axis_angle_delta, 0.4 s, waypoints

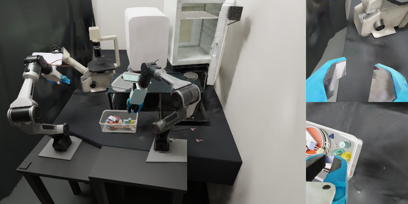R 134 -103 114, 18 29 -94, 29 -93 -23, 17. L 270 324 202, 72 2 -69, 6 -100 3, 40. Camera -714 -240 786, 81 2 -58, 3 -100 1

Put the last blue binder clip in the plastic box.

right position: -2.3 10.0 -0.6; rotation: -0.25 0.93 0.26 11.3; gripper: 0.2
left position: 0.0 0.0 0.0; gripper: 4.1
